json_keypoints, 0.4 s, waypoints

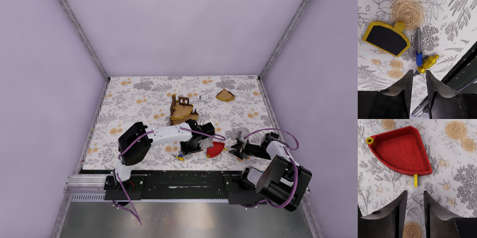R 168 -259 49, 40 76 -51, 89 -46 0, 25. L 152 -3 50, 0 0 -100, -97 -24 0, 20. Camera -121 10 858, 51 2 -86, 1 -100 -2
{"right": {"points": [120.2, -350.8, 110.2, 148.2, -248.8, 49.1, 188.2, -269.8, 49.2]}, "left": {"points": [152.0, -2.6, 170.0, 132.4, -7.5, 50.1, 170.8, 1.9, 50.0]}}

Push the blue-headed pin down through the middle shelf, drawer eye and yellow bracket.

{"right": {"points": [120.1, -350.9, 110.0, 148.0, -248.7, 49.1, 188.4, -269.9, 49.2]}, "left": {"points": [153.1, -5.7, 148.1, 133.9, -10.3, 28.1, 172.1, -2.3, 28.0]}}
